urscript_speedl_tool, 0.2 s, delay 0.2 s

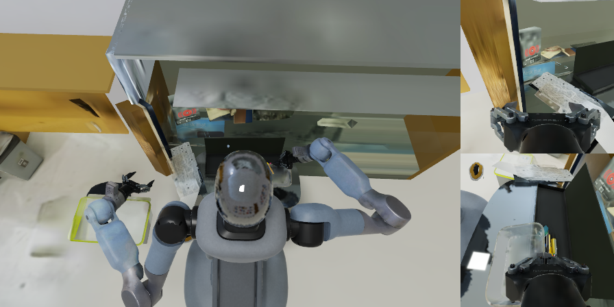R 218 1232 582, -58 81 13, -6 -20 98, 2. L -413 1185 501, 34 57 75, 91 0 -40, 103. Camera 1354, 0 89 46, 100 0 0

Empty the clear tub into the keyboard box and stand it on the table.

speedl(in_tool([-0.063, -0.059, 0.078, 0.50, 0.00, 0.32]), a=5) # right
rq_move(255) # right
speedl(in_tool([0.000, 0.000, 0.000, 0.00, 0.00, 0.00]), a=5) # left
rq_move(0) # left
